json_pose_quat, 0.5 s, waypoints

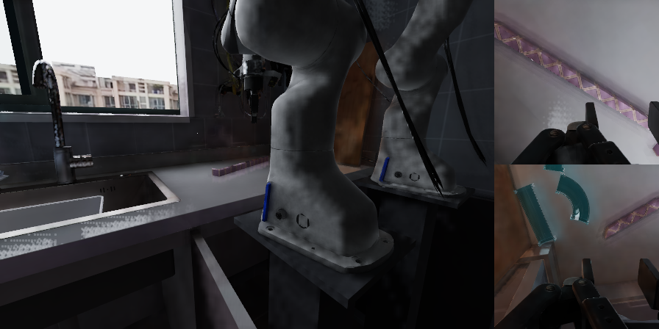R 463 -170 362, 0 0 -100, 16 99 0, 40. L 427 23 196, -2 0 -100, -83 56 2, 44. Camera -251 521 183, 81 -55 -19, -56 -83 0
{"right": {"position": [0.463, -0.170, 0.362], "rotation": [0.000, -0.081, -0.997, 0.001], "gripper": 0.040}, "left": {"position": [0.427, 0.023, 0.196], "rotation": [0.007, 0.467, -0.884, -0.006], "gripper": 0.044}}

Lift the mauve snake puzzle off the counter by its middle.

{"right": {"position": [0.461, -0.178, 0.362], "rotation": [0.001, -0.066, -0.998, -0.001]}, "left": {"position": [0.473, 0.007, 0.096], "rotation": [-0.001, 0.753, -0.658, -0.001]}}
